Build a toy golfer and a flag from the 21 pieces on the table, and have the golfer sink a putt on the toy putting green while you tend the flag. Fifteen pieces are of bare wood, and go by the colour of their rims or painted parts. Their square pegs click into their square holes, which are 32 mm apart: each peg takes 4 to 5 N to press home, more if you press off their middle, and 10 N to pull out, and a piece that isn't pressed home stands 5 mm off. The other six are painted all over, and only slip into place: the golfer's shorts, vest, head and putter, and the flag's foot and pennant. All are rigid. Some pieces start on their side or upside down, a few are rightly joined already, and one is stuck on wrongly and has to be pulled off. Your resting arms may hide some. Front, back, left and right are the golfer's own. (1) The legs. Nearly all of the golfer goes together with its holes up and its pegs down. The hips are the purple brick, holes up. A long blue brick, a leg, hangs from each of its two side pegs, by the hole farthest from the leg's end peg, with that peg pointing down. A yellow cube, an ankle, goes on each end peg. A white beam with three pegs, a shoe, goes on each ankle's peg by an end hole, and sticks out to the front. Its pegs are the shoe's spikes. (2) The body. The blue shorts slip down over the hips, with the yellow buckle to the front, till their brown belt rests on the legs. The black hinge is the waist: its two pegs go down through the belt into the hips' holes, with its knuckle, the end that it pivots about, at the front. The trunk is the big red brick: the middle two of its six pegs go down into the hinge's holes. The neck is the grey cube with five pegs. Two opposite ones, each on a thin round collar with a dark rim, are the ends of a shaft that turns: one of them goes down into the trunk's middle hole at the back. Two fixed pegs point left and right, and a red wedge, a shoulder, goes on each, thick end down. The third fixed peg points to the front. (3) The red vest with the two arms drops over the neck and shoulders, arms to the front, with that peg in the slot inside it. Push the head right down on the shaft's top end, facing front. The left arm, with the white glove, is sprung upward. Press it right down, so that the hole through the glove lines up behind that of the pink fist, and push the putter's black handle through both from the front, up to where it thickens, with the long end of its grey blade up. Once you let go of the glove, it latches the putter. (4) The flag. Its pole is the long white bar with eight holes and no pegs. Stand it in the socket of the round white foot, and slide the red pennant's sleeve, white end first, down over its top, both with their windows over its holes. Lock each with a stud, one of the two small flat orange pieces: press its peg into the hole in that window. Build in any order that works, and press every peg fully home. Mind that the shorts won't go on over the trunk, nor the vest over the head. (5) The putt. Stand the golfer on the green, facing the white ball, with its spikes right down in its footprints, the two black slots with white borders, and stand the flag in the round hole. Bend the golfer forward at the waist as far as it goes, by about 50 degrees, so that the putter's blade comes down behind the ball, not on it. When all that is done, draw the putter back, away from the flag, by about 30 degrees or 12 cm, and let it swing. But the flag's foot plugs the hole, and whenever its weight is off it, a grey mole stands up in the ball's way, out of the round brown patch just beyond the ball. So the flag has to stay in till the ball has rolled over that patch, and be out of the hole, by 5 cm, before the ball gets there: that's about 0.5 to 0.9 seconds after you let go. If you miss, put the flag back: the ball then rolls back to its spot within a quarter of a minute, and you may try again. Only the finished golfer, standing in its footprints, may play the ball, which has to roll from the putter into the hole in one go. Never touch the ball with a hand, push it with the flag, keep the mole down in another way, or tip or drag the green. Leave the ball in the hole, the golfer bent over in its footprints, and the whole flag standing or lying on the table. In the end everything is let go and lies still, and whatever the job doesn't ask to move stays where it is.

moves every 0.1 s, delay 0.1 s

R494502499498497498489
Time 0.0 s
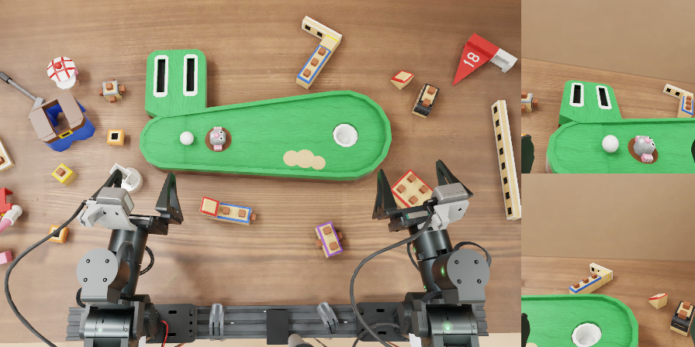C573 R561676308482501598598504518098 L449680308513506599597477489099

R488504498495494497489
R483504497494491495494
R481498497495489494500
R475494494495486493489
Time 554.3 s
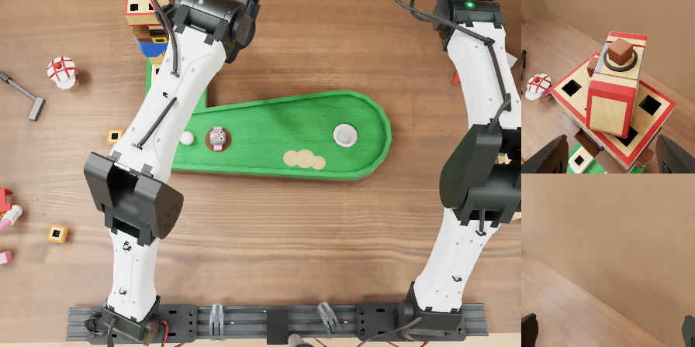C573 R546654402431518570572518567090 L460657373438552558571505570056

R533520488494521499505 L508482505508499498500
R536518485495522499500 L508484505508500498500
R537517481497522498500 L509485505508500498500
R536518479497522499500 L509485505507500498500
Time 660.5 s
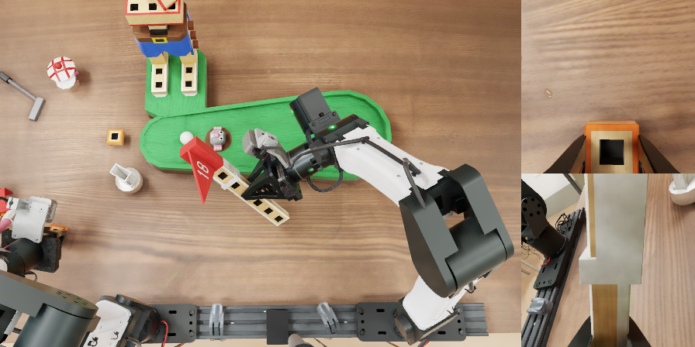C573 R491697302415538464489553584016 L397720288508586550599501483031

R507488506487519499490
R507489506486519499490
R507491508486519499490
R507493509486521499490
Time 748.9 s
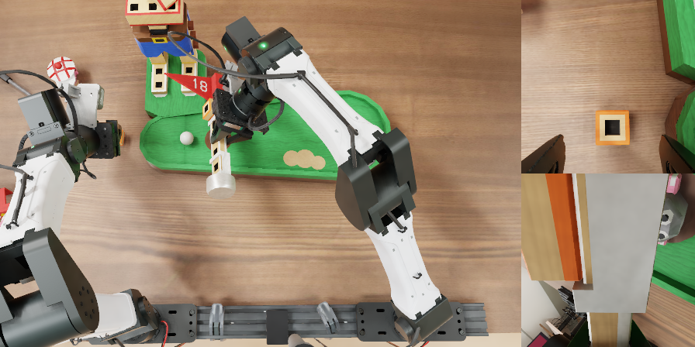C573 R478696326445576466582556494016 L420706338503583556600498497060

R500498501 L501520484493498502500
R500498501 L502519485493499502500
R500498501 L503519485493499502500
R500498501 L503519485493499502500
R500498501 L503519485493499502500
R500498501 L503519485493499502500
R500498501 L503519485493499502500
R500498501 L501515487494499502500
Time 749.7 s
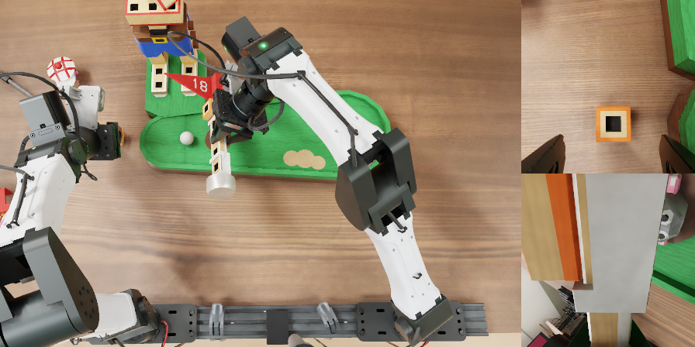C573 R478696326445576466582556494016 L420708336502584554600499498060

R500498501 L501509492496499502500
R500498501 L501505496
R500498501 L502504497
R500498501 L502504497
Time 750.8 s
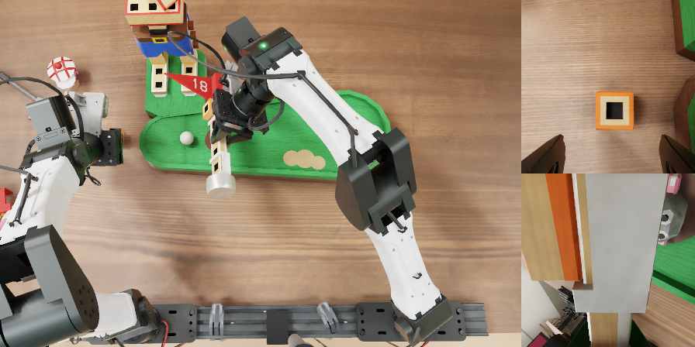C573 R478696326445576466582556494016 L420711334500586551600501498060

R499498501 L501501498
R499498501 L501501498
R499498501 L501501498
R500498501 L502507501
R500498501 L502512504
R500498501 L502517506
R499498501 L502517506
R499498501 L502511504
R499498501 L501509503
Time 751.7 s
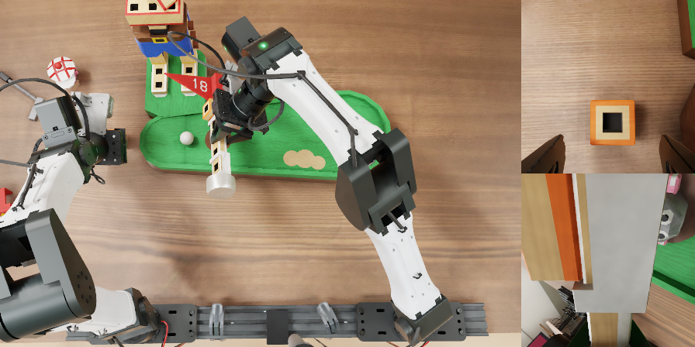C573 R478696326445576466582556494016 L421716336501586550600501498060

R500498501 L500507504
R500498501 L500508504
R500498501 L501509504
R500498501 L501508505
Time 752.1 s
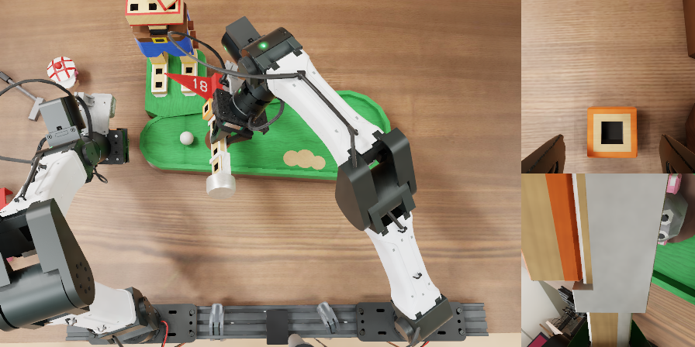C573 R478696326445576466582556494016 L421719338500586550600501498060

R499498501 L501508504
R499498501 L500505503
R499498501 L500502502
R499498501 L500501502
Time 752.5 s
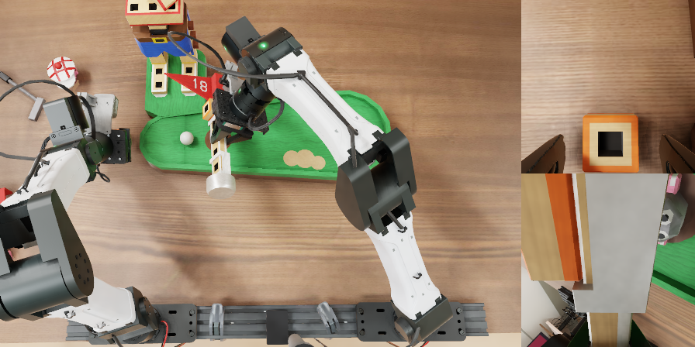C573 R478696326445576466582556494016 L421721338501587550600501498060

R500498501 L500500502
R500498501
R500498501
R499498501
R499498501
R499498501
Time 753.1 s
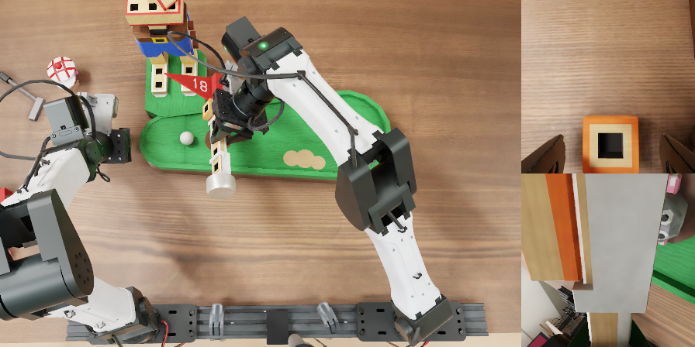C573 R478696326445576466582556494016 L421721338501587550600501498060

R500498501
R500498501
R500498501
R499498501
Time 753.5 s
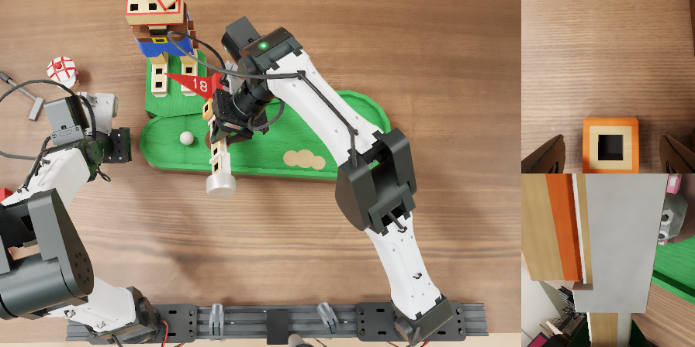C573 R478696326445576466582556494016 L421721339500586550600500499060

R499498501
R499498501
R500498501
R500498501
R499498501
R499498501
R499498501
R500498501
R500498501
R499498501
R499498501
R499498501
R500498501
R500498501 L500500500500501499460
R500498501 L500500500500501499460
R499498501 L500500500500501499481
R499498501 L500499501500501499489
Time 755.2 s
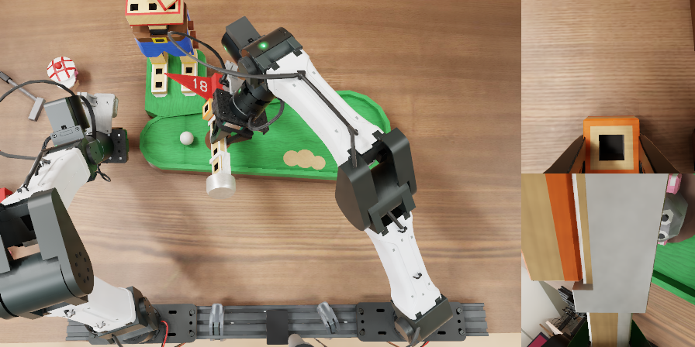C573 R478696326445576466582556494016 L421721339500587550600500499031

R499498501 L500499501500501499489
R499498501 L501499501500501499489
R502495499501503502490 L501484504502501500490
R506492497502506504490 L500469506503501500490
R509488493501508505490 L499457509505501501490
R512482492501511507490 L504445510507502500490
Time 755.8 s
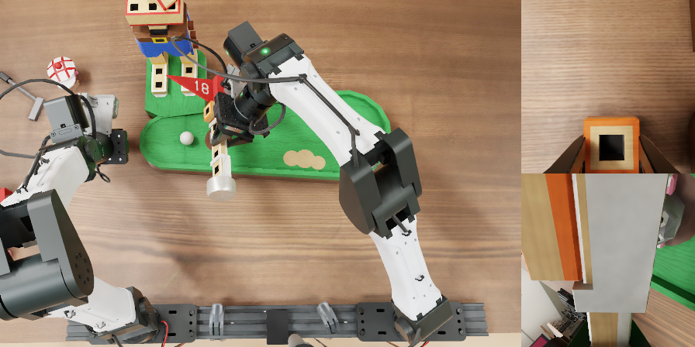C573 R479698325443576468581558493016 L422719337502589546600499499031

R513480494501514509490 L511440508507503499490
R511485494498511506490 L511451506506503499490
R511488493496511505490 L517455503505504498490
R510492493498511506490 L522457498503505497490
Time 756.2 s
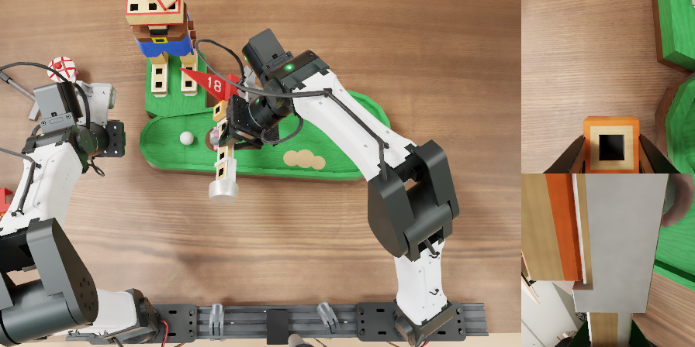C573 R482694324435572476576564486016 L424708336503588547600498496031

R512491492498512506490 L527453496503506496490
R513488492498513507490 L529450497504506495490
R512486493498513508490 L531453495503506495490
R513488492497513507490 L534456493502506494490
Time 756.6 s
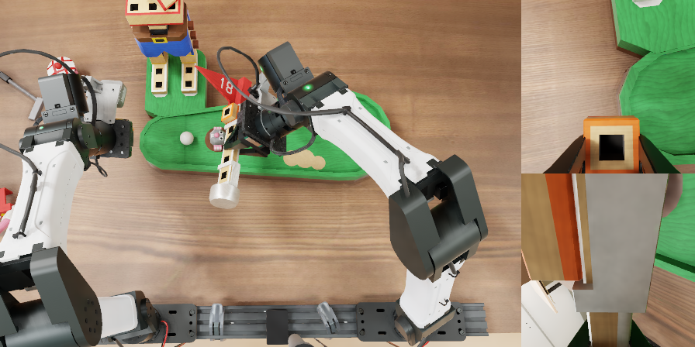C573 R485692321426566486568570478016 L435698331511591541599493488031

R510492493497510505490 L524465498503504496490
R510493494497510505490 L524467497503503495490
R511493494498511506490 L529467492501504495490
R514492493498513507490 L536463489501506494490
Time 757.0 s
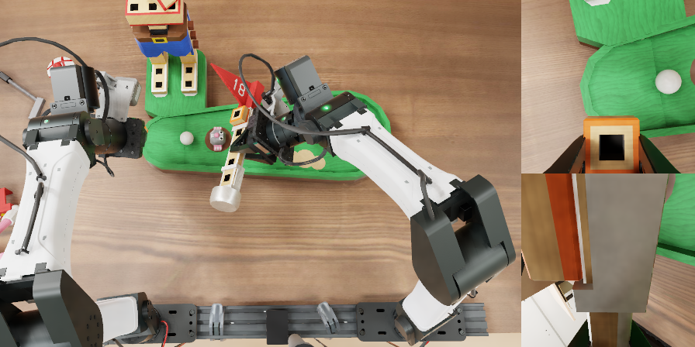C573 R488691319421562494561574471016 L443693327517592534598488483031

R511492495498510505490 L526466496504504495490
R511494495498511505490 L526466495503504494490
R511498497499512506490 L529467490500504494490
R514500495498513506490 L537464487500506493490
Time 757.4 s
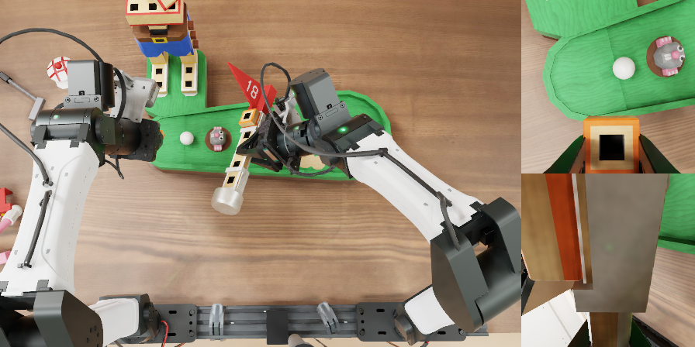C573 R490689317417555503552579467016 L453687323523593529596484477031

R511500497497511503490 L527469493502504494490
R511503498498511503490 L528470492501504494490
R511506500499512504490 L531470489499504493490
R513509499499513504490 L538469487498506492490
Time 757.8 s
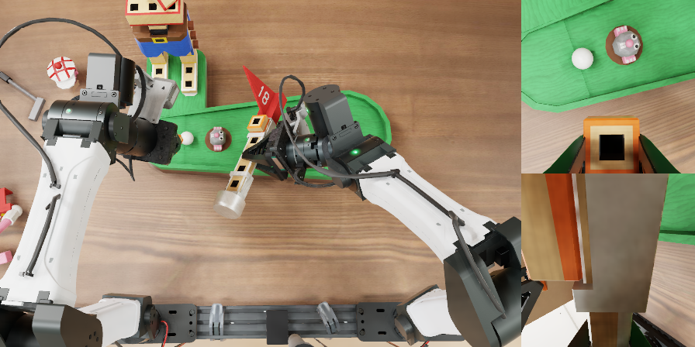C573 R492689315414551509544582463016 L461682320527593524594480472031

R513511499498513504490 L540471487497506492490
R513512500498513504490 L541475486496506492490
R513512500498513504490 L541479486495506492490
R512509502498511503490 L540485484494505492490
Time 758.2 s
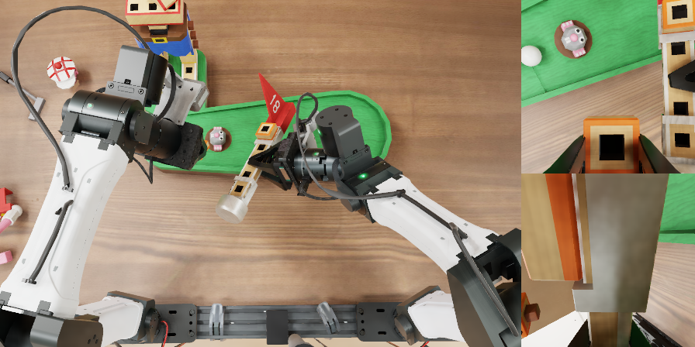C573 R495692313412544517534585459016 L475675314535592515589472464031

R510506503499510502490 L537489485495505492490
R508502505500509502490 L533491485495504493490
R507501505501508501490 L528491487496503493490
R506501505501507500490 L520490491498501494490
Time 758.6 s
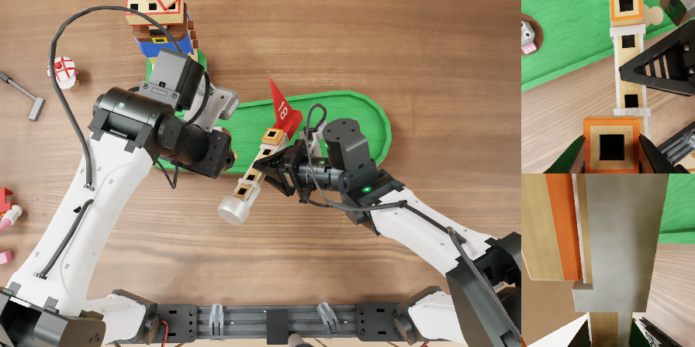C573 R497693312412542521530585456016 L485674310540591508586466461031

R504495507502506501490 L511490496499500495490
R503490509503505501490 L506490499500499497490
R502488509503505501490 L504490500501500497490
R502488510504505501490 L503491500501500497490
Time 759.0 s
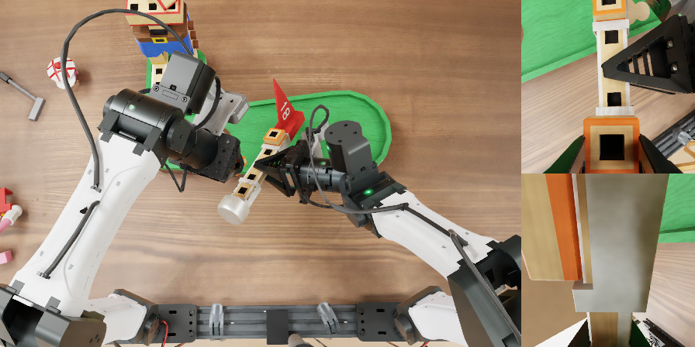C573 R497693312412541522528585455016 L488674308542591506585464461031

R502487511504505501490 L503491500502500497490
R501486511503504501490 L503491500
R501484511504504501490 L502491499
R500481512504504501490 L502491499
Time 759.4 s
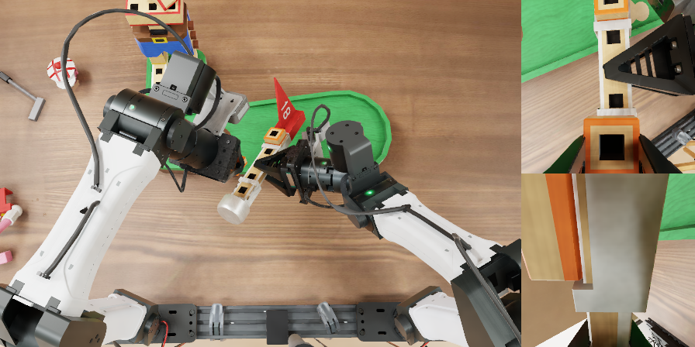C573 R497692312412541523528585455016 L488674308542591506585464461031

R500481513505504501490 L502491499
R500483513505504501490 L502491499
R500486512505504501490 L502491499
R501488512505504501490 L502491499
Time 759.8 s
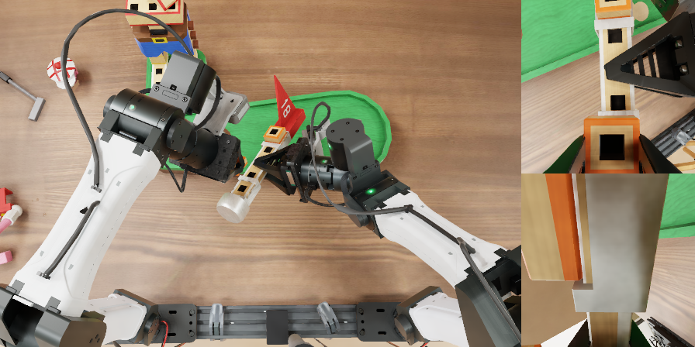C573 R497690313412541523527585455016 L488674308542591505584463461031

R501488512505504501490 L501491500
R501488512504504501490 L501492500
R501488512504504501490 L501493501
R501488512505504501490 L500493501
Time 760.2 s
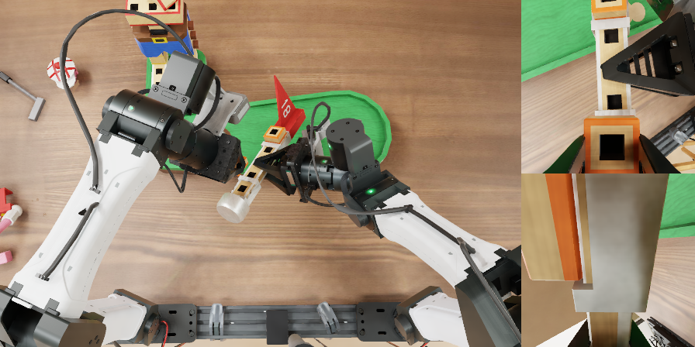C573 R497690313412541523527585455016 L489673308543590506584462461031

R501488512505504501490 L500493501
R501488512504504501490 L500494501
R501488512504504501490 L500494501
R500488512505504501490 L500494500
R501488512505504501490 L500494500
R501488511504504501490 L500494501
R501488511504504501490 L500494501
R501488512505504501490 L500494501
R501488512505504501490 L500494501
R501488511505504501490 L500494501
R501488512504504501490 L500494500
R501488512504504501490 L500496500
R501488512505504501490 L500498500
R500488512505504501490
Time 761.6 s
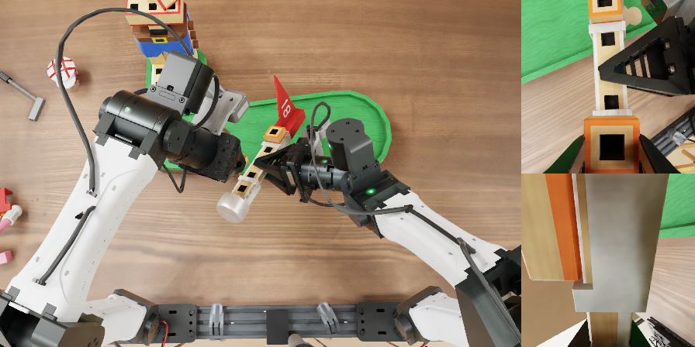C573 R497690313412541523527585455016 L489672308544590507584462460031

R501488512504504501490
R501488512504504501490
R501488512505504501490
R501488512505504501490
R501484515506505501490
R502480518507507501490
R501483516507506501490
R501487513505505501490
R501493509503503501490
